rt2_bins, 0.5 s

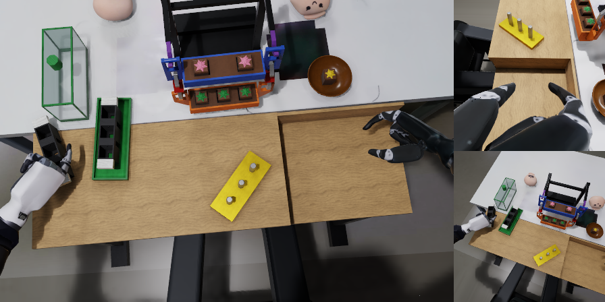R 426 -279 170, -5 74 -67, 100 5 -2, 41, tips -4 91 169, -5 150 186, -15 93 120, -33 96 122, -55 97 120. L 464 396 71, 83 25 -50, 35 -93 12, 70, tips -2 96 161, -2 188 162, 8 104 106, 27 105 107, 46 109 109. Camera 223 20 1014, 23 -2 -97, -7 -100 0

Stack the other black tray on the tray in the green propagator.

0 128 128 128 128 128 128 120 128 128 128 128 128 128 128 128 128 128 128 128 128 128 128 135 131 116 128 128 128 37 128 128 128 128 128 128 128 128 128 128 128 128 128 128 128
